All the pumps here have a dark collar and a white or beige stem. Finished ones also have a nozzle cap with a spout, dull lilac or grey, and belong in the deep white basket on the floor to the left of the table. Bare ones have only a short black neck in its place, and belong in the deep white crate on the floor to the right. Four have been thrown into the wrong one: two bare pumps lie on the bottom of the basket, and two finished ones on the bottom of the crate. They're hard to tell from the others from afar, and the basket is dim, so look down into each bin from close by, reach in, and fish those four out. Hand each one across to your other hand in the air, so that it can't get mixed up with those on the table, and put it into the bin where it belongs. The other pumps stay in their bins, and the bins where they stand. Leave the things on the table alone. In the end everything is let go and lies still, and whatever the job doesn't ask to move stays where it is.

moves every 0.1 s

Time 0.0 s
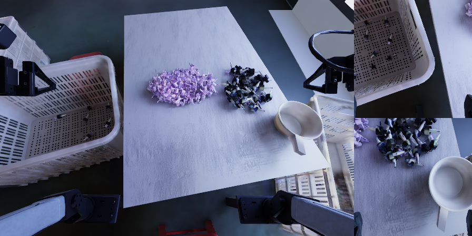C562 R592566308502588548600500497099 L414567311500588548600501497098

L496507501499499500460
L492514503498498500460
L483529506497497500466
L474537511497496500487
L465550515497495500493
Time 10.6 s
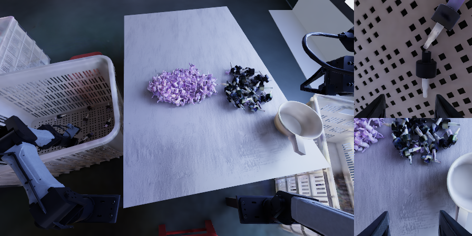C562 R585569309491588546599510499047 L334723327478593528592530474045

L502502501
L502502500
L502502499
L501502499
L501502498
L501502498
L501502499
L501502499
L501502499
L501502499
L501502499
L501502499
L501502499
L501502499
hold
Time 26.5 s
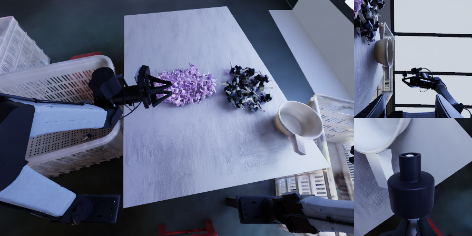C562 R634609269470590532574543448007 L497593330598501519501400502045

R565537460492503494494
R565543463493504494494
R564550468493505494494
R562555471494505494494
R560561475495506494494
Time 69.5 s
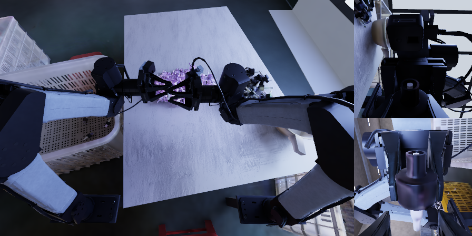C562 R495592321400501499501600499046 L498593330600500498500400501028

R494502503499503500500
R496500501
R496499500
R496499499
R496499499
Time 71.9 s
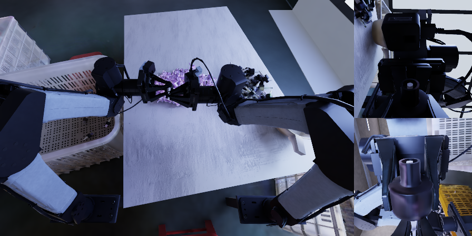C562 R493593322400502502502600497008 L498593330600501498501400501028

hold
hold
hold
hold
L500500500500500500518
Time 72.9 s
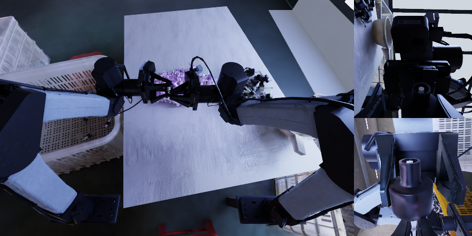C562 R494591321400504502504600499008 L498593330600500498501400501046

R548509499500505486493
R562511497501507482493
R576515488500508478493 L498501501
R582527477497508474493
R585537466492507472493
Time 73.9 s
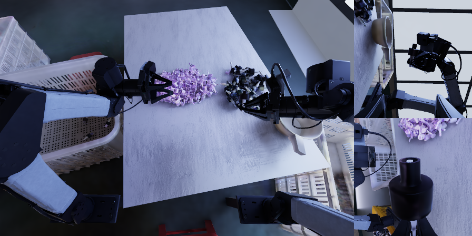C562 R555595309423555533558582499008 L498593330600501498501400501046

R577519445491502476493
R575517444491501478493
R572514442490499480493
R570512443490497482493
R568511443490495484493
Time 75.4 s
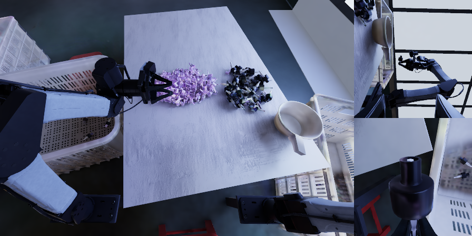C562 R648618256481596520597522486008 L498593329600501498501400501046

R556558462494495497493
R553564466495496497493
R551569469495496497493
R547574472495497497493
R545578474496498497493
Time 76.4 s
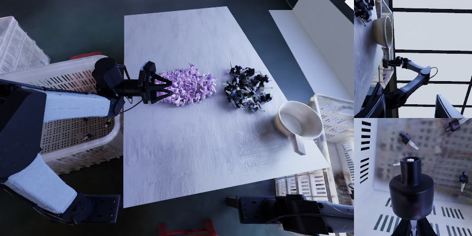C562 R686669237498600505600503494008 L498593329600501498501400501046

R520592472497499497494
R516594471497500497494
R512595471497500496494
R508596473497500496494
R504597475497500495494
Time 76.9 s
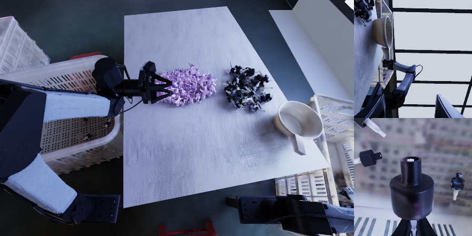C562 R698705226510599499599490497008 L498593329600501498501400501046

R499592480498500495494
R494587483499500496494
R489572487500500497494
R488561490500500498494
R484546493
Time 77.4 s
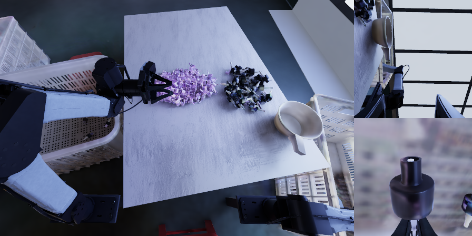C562 R702729222520598496598480501008 L498593329600501498501400501046

R483537494501501502494
R479528495502502504494
R476525496502502505494
R473524496502503507494
R471525496503503508494
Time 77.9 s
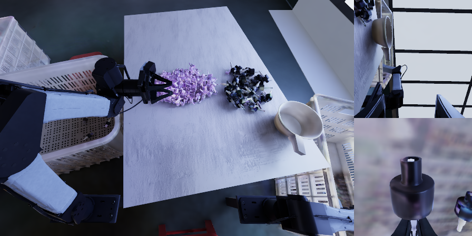C562 R705732222526596495597474502008 L498593329600501498501400501046

R469525497503503508494
R469525497503503508494
R471523498503503508494
R477517500502502507494
R488508503502501504494
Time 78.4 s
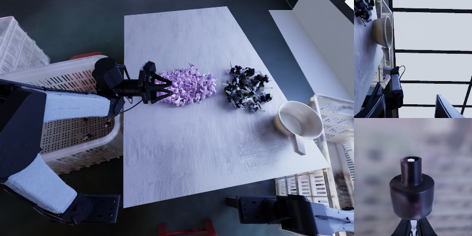C562 R698738220520598496598480500008 L498593329600501498501400501046

R497500504
R503497503
R503497502
R503497501
R503497500
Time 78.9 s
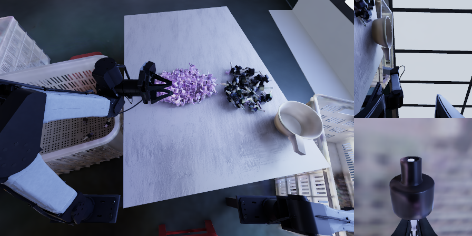C562 R697739221519598497598481499008 L498593329600501498501400501046

R503497500
R503497500
R503497500
R503497499
R503497499
R503497499
R503497500
R503497500
R503497499
R503497499
R503497499
R504497500500500499540
R504496499500500499539
R509491499500500500527
R514485498
R517475499
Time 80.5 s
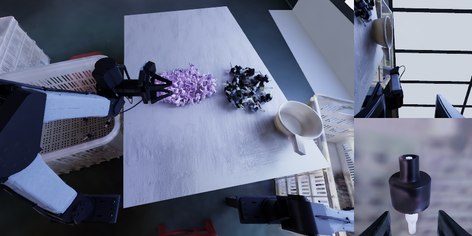C562 R698737221518598497598482499045 L498593329600501498501400501046

R517466499501501499500
R510460506503504498500
R502458513506507499500
R492465531509512499500
R489472546512515497500
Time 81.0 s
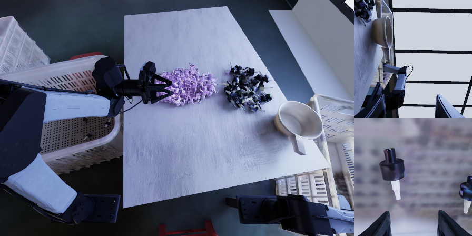C562 R700721223518598500598482490045 L498593329600501498501400501046

R486484562514516497500
R487492569515517496500
R493499568514518495500
R498501565513518494500
R504504563512518494500
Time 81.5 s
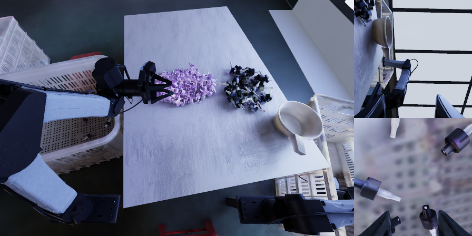C562 R693719249520597511594484471045 L498593329600501498501400501046

R507505562512517494500
R507509556511516495500
R503515550510514497500
R501521535507511498500
R498527523505508499500
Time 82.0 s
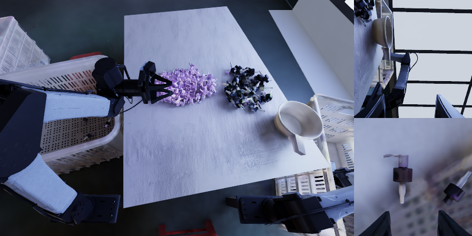C562 R697718269528595517589482457045 L498593329600501498501400501046

R492526510503506501500
R490523503502504502500
R492518501
R494515501
R493516501
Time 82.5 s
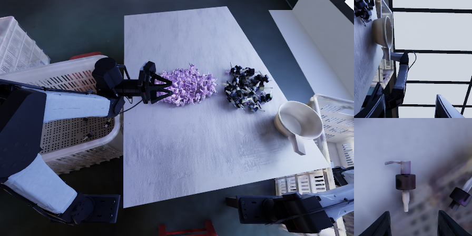C562 R697720271528594518586483452045 L498593329600501498501400501046

R491517501
R491515500
R494509501
R500502502
R504497503
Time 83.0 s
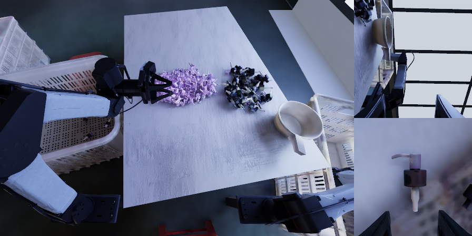C562 R694725270527595518586485452045 L498593329600501498501400501046

R503497502
R502498501
R501498500
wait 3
R504505503501500499500
R507512506503500498500
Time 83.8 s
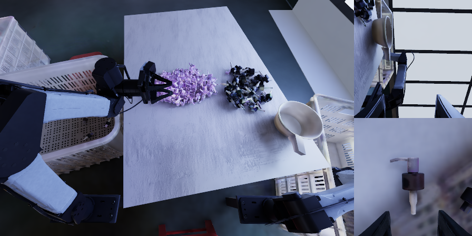C562 R696725271529594519586484452045 L498593329600501498501400501046

R510524509504500497500
R507537510503501499500
R501540508
R498536506501500503500
R495525503500500504500
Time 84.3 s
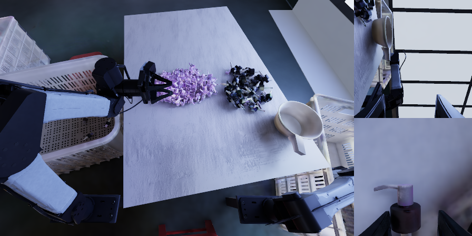C562 R702736275533592522585481452045 L498593329600501498501400501046

R496516501500501504500
R494511499499501504500
R492509499499501503500
R490509498499500503500
R489509497499500503500
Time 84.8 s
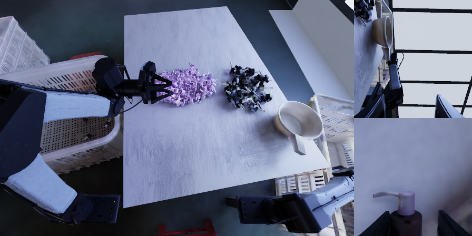C562 R703737276533592523585482451045 L498593329600501498501400501046

R489509496499500503500
R489509496499500503500
R490509497499500503500
R491508497499500503500
R493505498
R498501499
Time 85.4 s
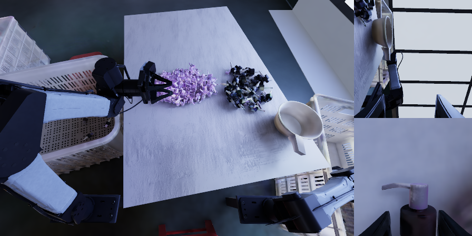C562 R700739275530593522586484451045 L498593329600501498501400501046

R502498500
R502497500
R503497500
R503497500
R502498500
R502498500
R502498500
R502498500
R502498500
R502498500
R503498500
R503498500
R503497501
R503497501
R503498500
R503498501500500499460
R503498501500500499460
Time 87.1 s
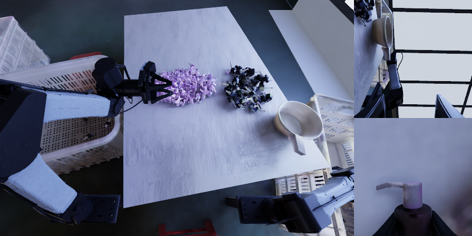C562 R700740275530593522586484451029 L498593329600501498501400501046

R503498500500500499472
R502498500500500499472
R502498500500500500472
R502498500
R502498500
R502498500
R502498500
R502498501
R502498500
R502498500
R502498501
R502498501
R502498500
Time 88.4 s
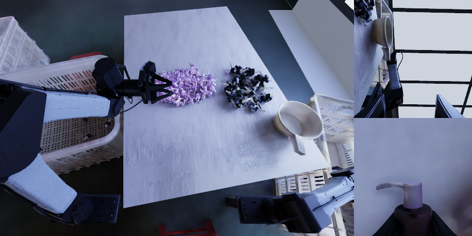C562 R699740275529593522586485451029 L498593329600501498501400501046

R503498500
R503498501
R503498501
R502499501
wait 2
R506493502501500500490
R512487504501500502490
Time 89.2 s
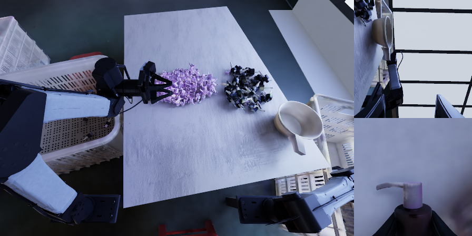C562 R700739275529593522586485451029 L498593329600501498501400501046

R515475505502500504490
R515464506502499506490
R500451503503498510490
R489441500504498513490
R473430495505498516490
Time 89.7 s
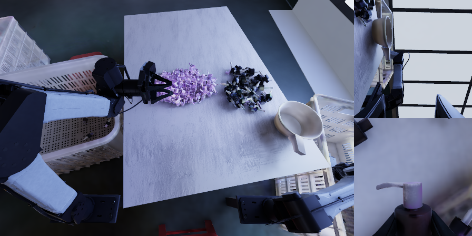C562 R705720278522594524587492452029 L498593329600501498501400501046

R464425492505497517490
R461425492505497517490
R462426495506497517490
R462428496506497517490
R458429495506497518490
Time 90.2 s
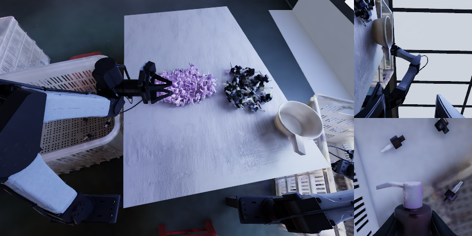C562 R699685276511595531588505454029 L498593329600501498501400501046

R454429494506498519490
R452428493506498519490
R450428493506498520490
R448428493506498520490
R444430495506499520490
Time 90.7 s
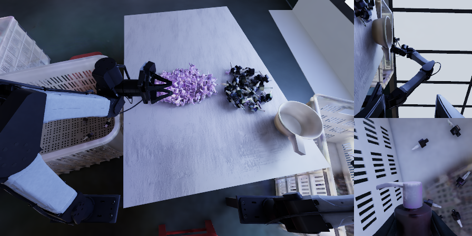C562 R691655275500593537588517455029 L498593329600501498501400501046

R442430497506499520490
R438430501507499519490
R435431503507499520490
R430435508508499520490
R426438513508499521490
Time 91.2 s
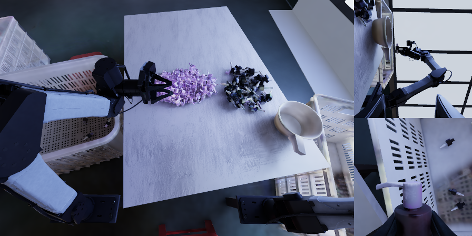C562 R673621275489589544585531458029 L498593329600501498501400501046

R421445519508499522490
R416450526508499523490
R411459532507499524490
R410465535507499524490
R411473537506500524490
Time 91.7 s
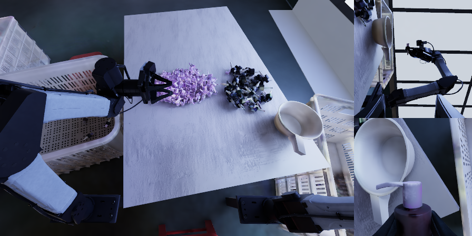C562 R645601286474582551581547465029 L498593329600501498501400501046

R412478538505500524490
R413485539504501524490
R415489539503501524490
R418493539503501523490
R421496541503501522490
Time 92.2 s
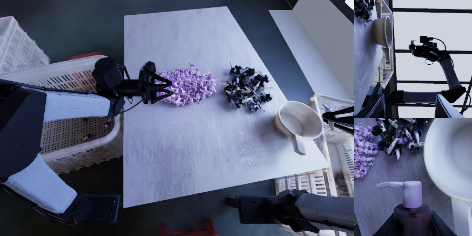C562 R611594301455572552572564473029 L498593329600501498501400501046

R423498541503501521490
R424499542503500521490
R425499542503499522490
R425498542503498523490
R425498542503498523490
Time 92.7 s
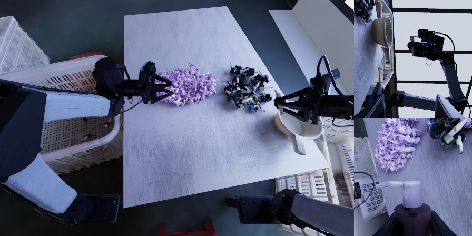C562 R578594315436559549558579480029 L498593329600501498501400501046

R424497541503497523490
R424496541503496523490
R424494542504495523490
R423494541505495524490
R421496540504495525490
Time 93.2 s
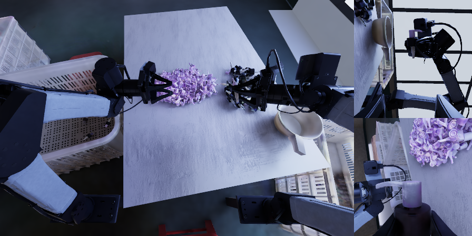C562 R549594326421542543541590487029 L498593329600501498501400501046

R419496535505495526490
R418491532507496527490
R426488525508497526490
R434486521509499525490
R451486515508501521490
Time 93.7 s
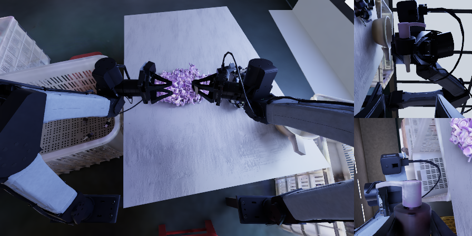C562 R515596334407516534513599491029 L498593329600501498501400501046

R465487511508502517490
R483488509507503512490
R493491508506504508490
R498496507504504505490
R499500505503503503490
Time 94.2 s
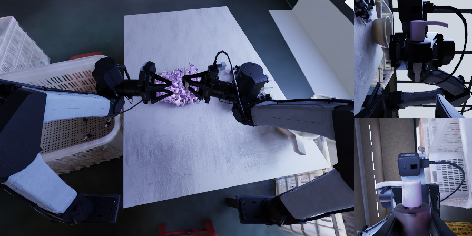C562 R508591336406503535502600497029 L498593329600501498501400501046

R499505504
R498507503
R498508503
R499507501
R500503500
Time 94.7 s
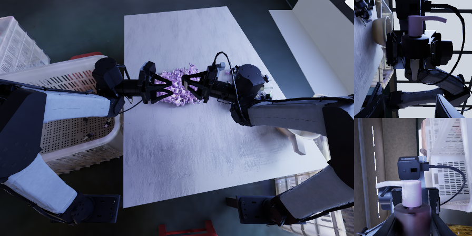C562 R508592337407501537500600498029 L498593329600501498501400501046

R501502499
R500502499
R500502499
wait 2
L507498500
L514497500
L524497501
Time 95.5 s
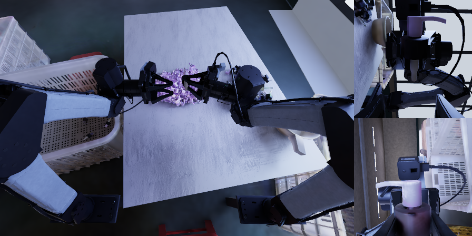C562 R508592337407501537500600498029 L499593329600501498501400501046

L534496502
L533496504
L528497506
L519498507
L514498507
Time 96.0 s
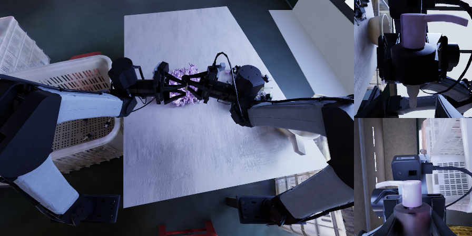C562 R508592337407501537500600498029 L510593328600501496501400501046

L509498506
L505497505
L503497505
L503497504
L503497504
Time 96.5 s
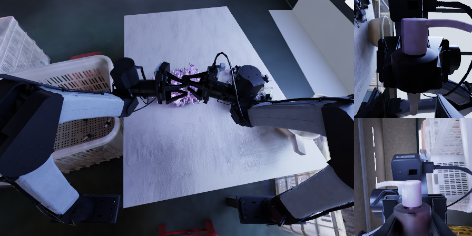C562 R508592337407501537500600498029 L511593329600501497501400502046

L503497504
L503497503
L502499501
hold
hold
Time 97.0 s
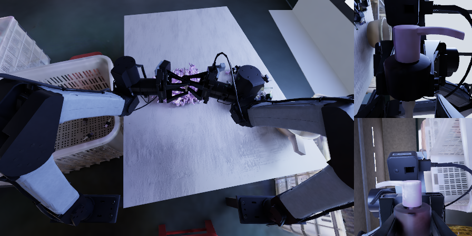C562 R508593337407501537500600498029 L512592330600501498501400501046

hold
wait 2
L500500500500500500460
L500500500500500500460
L500500500500500500474
L500499500500500500493
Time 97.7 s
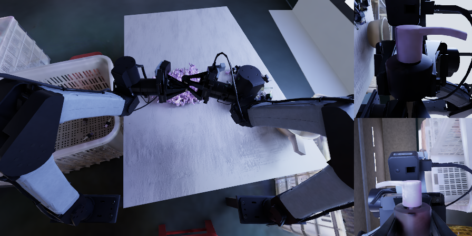C562 R508593337407501537500600498029 L512592330600501498501400502007

L500499500500500500494
L500499500500500500494
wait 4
R500500500500500500518
R500500500500500500518 L499499500
R500500500500500500516 L496499500500500501494
L493499500501499502494
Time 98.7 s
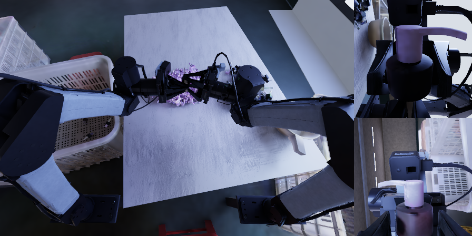C562 R508593337407501537501600498045 L512593330600502498502400503007

L482499500501498505494
L472497499502498507494
L453498498503495511494
L438503497503494515494
L424515492501493519494
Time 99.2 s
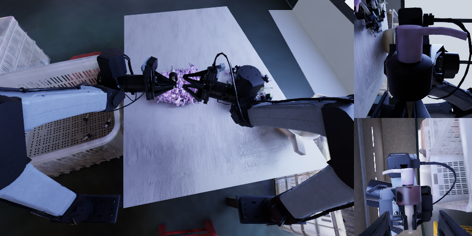C562 R508593337407502537501600497045 L498592333599514507514401500007

L418527488499493522494
L415535485497493523494
L415537484497494522494
L417537482497496522494
L418536482498497522494
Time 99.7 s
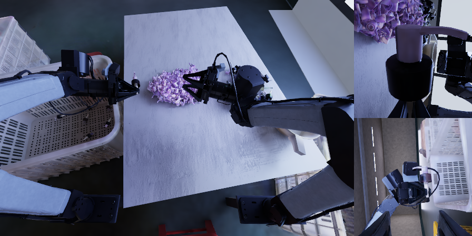C562 R508593337407502537501600497045 L464603335589540521540409504007

L420539482497499521494
L422545482494501520494
L424550482493502519494
L426550483493504518494
L430551484494505518494
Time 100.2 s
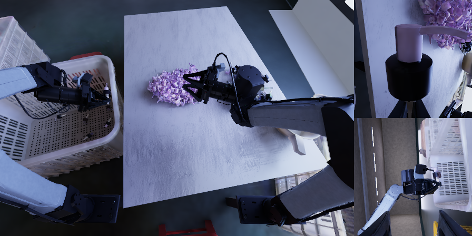C562 R508593337407502537501600497045 L431620335574563523563423510007

L432553487494505517494
L436558488493505517494
L439562490493504517494
L445568492493504518494
L449572494493504518494
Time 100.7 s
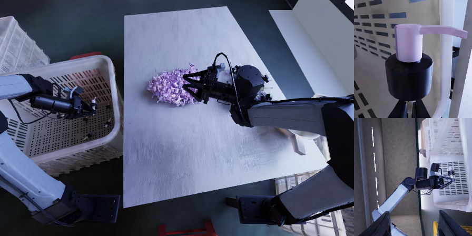C562 R508593337407502537501600497045 L406644334558580516579440512007

L454577497494503519494
L457581499495502519494
L462584499496501519494
L465585500496501519494
L467586499497500519494
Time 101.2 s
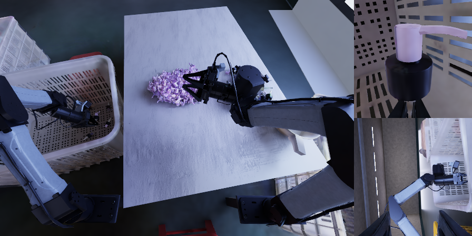C562 R508593337407501537501600498045 L393677335539592509591461512007

L470586498497500519494
L474586495497499518494
L476587493497499518494
L479587491497498517494
L482587490497497517494
